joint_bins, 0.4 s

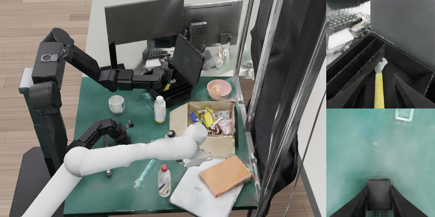R joints -9 24 52 -107 -19 -41 64, 345 -96 19, 49 13 -86, 24 -97 -1, 34. L joints 46 5 -7 47 -12 75 -52, 593 307 149, 31 73 -61, 92 -40 0, 42. Camera 484 -1545 1769, 3 69 -72, 100 -4 0

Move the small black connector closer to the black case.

118 100 136 142 157 105 150 56 128 128 128 128 128 128 128 112
